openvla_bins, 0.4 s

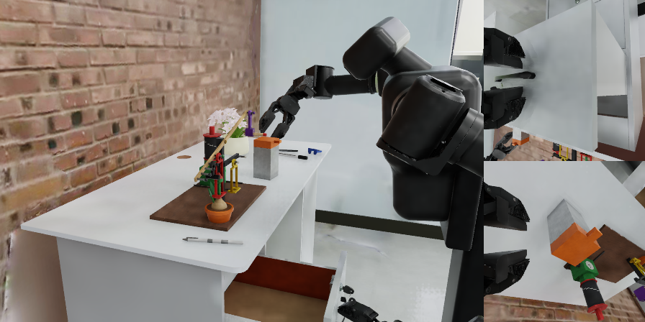R 94 -97 1448, -55 81 -21, -76 -59 -26, 31. L 236 371 918, -63 -8 77, -9 -98 -17, 29. Camera 423, 0 -96 -27

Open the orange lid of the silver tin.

169 128 96 128 92 158 98 128 128 127 128 128 128 93
